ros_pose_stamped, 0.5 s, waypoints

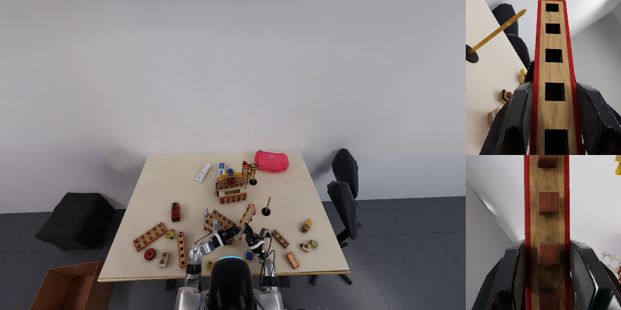R 303 -65 163, 68 46 57, 53 24 -81, 31. L 286 -31 162, 50 -86 10, -52 -21 83, 32. Camera -61 -8 1004, 70 1 -72, 2 -100 1
right_pose: {position: {x: 0.3029, y: -0.0646, z: 0.1629}, orientation: {x: -0.419, y: 0.195, z: -0.455, w: 0.761}}
right_gripper: {position: 0.0313}
left_pose: {position: {x: 0.2859, y: -0.0309, z: 0.1616}, orientation: {x: 0.671, y: -0.020, z: 0.392, w: 0.629}}
left_gripper: {position: 0.0316}

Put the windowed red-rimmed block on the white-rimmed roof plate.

right_pose: {position: {x: 0.3034, y: -0.0644, z: 0.1617}, orientation: {x: -0.421, y: 0.195, z: -0.455, w: 0.760}}
right_gripper: {position: 0.0000}
left_pose: {position: {x: 0.2864, y: -0.0302, z: 0.1620}, orientation: {x: 0.670, y: -0.016, z: 0.394, w: 0.629}}
left_gripper: {position: 0.0462}
